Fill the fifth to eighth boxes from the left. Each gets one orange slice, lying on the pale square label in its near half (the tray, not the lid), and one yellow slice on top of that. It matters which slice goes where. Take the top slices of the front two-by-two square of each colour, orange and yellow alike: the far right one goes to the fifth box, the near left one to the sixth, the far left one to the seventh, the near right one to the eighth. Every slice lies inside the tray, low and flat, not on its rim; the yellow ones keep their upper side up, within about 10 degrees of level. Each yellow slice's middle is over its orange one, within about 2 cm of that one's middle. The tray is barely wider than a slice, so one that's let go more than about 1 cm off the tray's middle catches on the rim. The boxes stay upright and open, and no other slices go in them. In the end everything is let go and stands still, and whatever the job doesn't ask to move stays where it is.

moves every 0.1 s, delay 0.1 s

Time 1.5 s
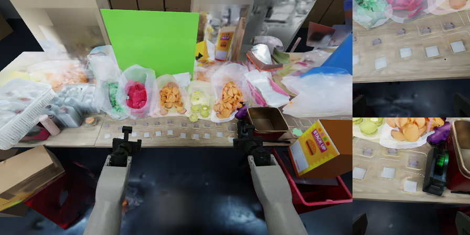C551 R590682358509561579599485500090e580651207 L439684358491563577599516499089e448651207 E500551

B519503500
B519503500
B519503500
B519502500
B520502500
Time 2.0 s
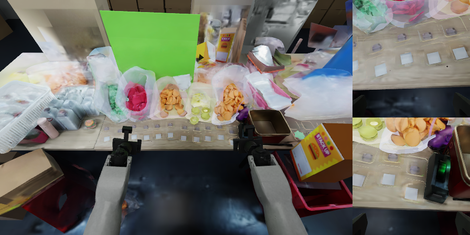C551 R590684362508561579599485501090e582653210 L439686360490563577599516500089e449653209 E500551

B520502500
B520503500
B519503500
B519503500
B519503500
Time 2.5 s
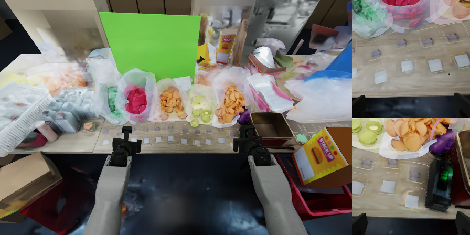C551 R589684362508561579599485501090e580653210 L438686360490563577599516500089e448652210 E500551

B519503500
B519503500
B519503499
B519503500
B519503500
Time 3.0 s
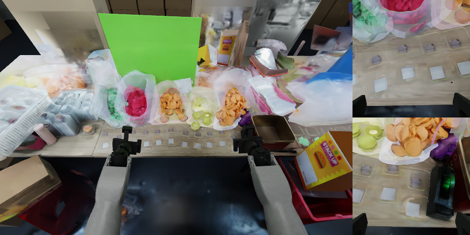C551 R590686360509561579599485500090e580655208 L439688360491563577599516499089e447655209 E500551

B520503500
B520503500
B520503500
B519503500
B519503500
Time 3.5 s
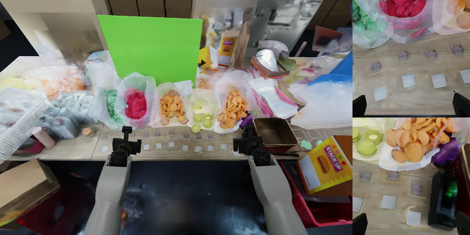C552 R591684364507561579599485502090e584652212 L440686361489563577599516501089e451652210 E500551

B519503500
B519503500
B519503500
B519503500
B519502500
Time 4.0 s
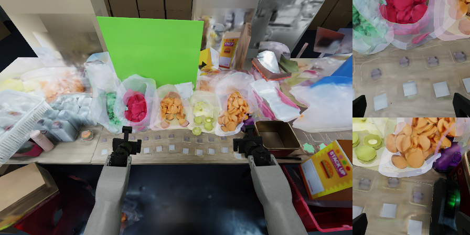C552 R590686353509561579599485500090e580655202 L439688354491563577599516498089e447655203 E500551

B520502500
B520503500
B520503500
B519503500
B519503500
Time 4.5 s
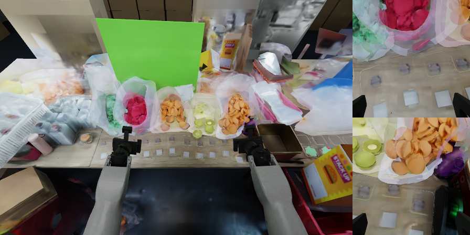C551 R589683366508561579599485501090e580652215 L438685365490563577599516499089e447652215 E500551

B519503500
B519503500
B519503500
B519503500
B519503500
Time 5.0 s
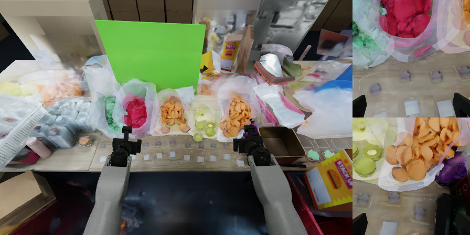C551 R587680361508561579599485502090e579648209 L436682359490563577599516500089e447648208 E500551

B520503500
B520503500
B520503500
B519503500
B519502500
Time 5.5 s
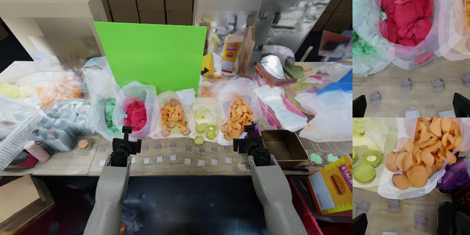C552 R595688358509561579599485500090e584657206 L444690358491563577599516498089e452657207 E500551

B519502500
B519502500
B519503500
B519503500
B519503500
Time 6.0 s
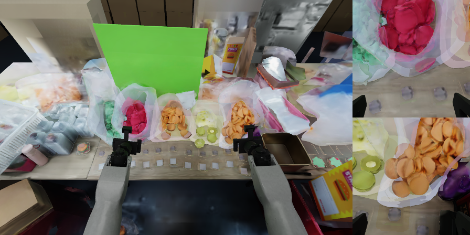C551 R589684360508561579599485501090e580653209 L438686360490563577599516499089e447653209 E500551

B520503500
B520503500
B520503500
B519503500
B519503500
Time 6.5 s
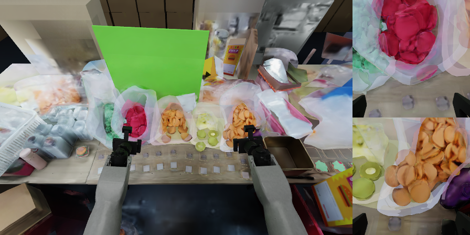C551 R591684361508561579599485501090e582653210 L440686360490563577599516499089e449653209 E500551

B519503500
B519503500
B519503500
B519503500
B519503500
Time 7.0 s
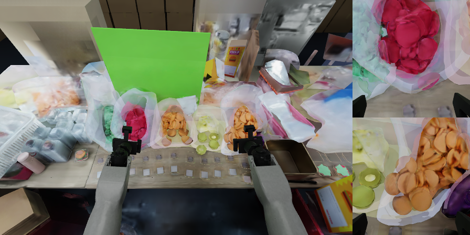C551 R591685361508561579599485501090e583654209 L440688359490563577599516500089e450654208 E500551

B520503500
B520503500
B520503500
B519503500
B519503500
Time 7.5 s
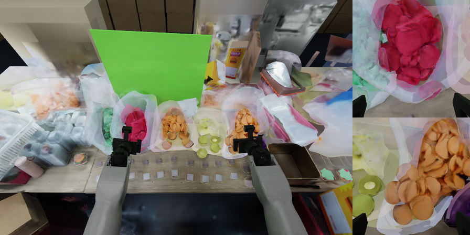C552 R592684362509561579599485500090e583653210 L441686361491563577599516499089e450653210 E500551

B519502500
B519502500
B519502500
B519503500
B519503500
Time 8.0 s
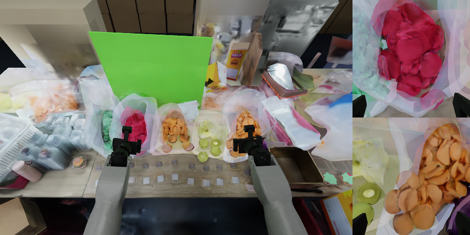C551 R586686360509561579599485500090e576654209 L435688360491563577599516499089e444654209 E500551

B520503500
B520503500
B520503500
B519503500
B519503500
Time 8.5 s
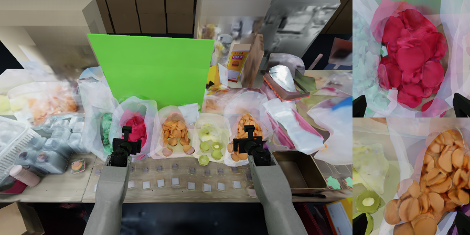C552 R594685360508561579599485501090e586654208 L443687358490563577599516500089e453654207 E500551

B519503500
B519503500
B519503500
B519503500
B519503500
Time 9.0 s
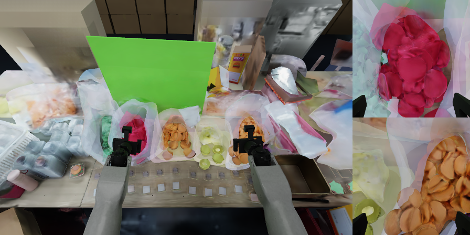C551 R590682361508561579599485501090e581651210 L439684360490563577599516500089e449651209 E500551

B520503500
B520503500
B520503500
B520503500
B519503500
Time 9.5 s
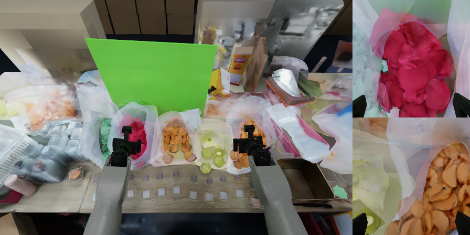C552 R589684359509561579599485501090e580653208 L438686359491563577599516499089e447653208 E500551

B519503500
B519502500
B519502500
B519502500
B514502500
